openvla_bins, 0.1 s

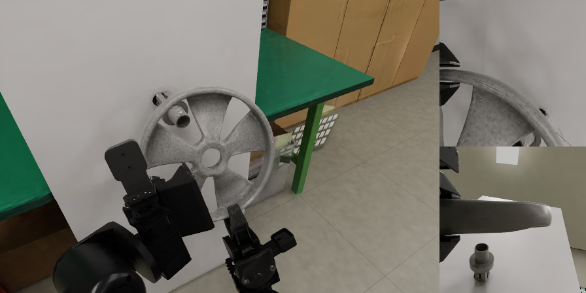R 23 135 688, -29 -91 -28, -31 -19 93, 38. L -143 80 611, -31 -22 93, 89 -40 20, 18. Camera 559, 0 -78 -63

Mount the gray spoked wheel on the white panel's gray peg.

128 128 128 128 128 128 1 128 128 128 128 128 128 0
